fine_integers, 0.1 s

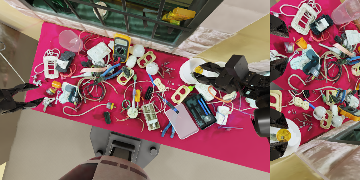R 451 -230 114, 23 52 -83, 91 -41 0, 30. L 177 432 82, 34 -37 -86, -73 -68 1, 50. Camera 307 1 760, -1 2 -100, 25 -97 -2
45148,-22986,11410,-22902,-14800,-7040,2985,17675,43151,8249,26043,-11318,7037,4988

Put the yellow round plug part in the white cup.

45559,-23587,11517,-22947,-14779,-7073,0,17539,43387,8240,26120,-11306,7075,5030
